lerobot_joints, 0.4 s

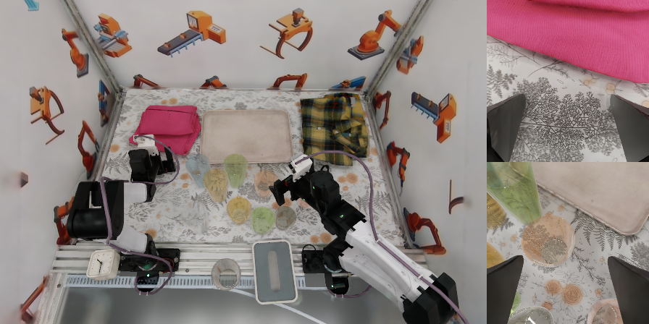R joints 35 42 25 -5 -2 0, 234 -138 150, 74 56 -38, 60 -80 -1, 95. L joints 2 90 23 39 -2 -2, 369 329 29, 88 8 -47, 11 -99 3, 95. Camera -137 -6 946, 48 0 -88, 1 -100 0
{"right_j1.pos": 35.3, "right_j2.pos": 42.0, "right_j3.pos": 24.6, "right_j4.pos": -4.8, "right_j5.pos": -1.9, "right_j6.pos": -0.4, "right_grip.pos": 100, "left_j1.pos": 2.2, "left_j2.pos": 89.7, "left_j3.pos": 22.7, "left_j4.pos": 39.2, "left_j5.pos": -2.2, "left_j6.pos": -1.5, "left_grip.pos": 100}

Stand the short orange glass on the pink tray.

{"right_j1.pos": 46.5, "right_j2.pos": 41.5, "right_j3.pos": 24.0, "right_j4.pos": -3.9, "right_j5.pos": -4.1, "right_j6.pos": -1.6, "right_grip.pos": 100, "left_j1.pos": 2.2, "left_j2.pos": 89.7, "left_j3.pos": 22.7, "left_j4.pos": 39.2, "left_j5.pos": -2.2, "left_j6.pos": -1.5, "left_grip.pos": 100}
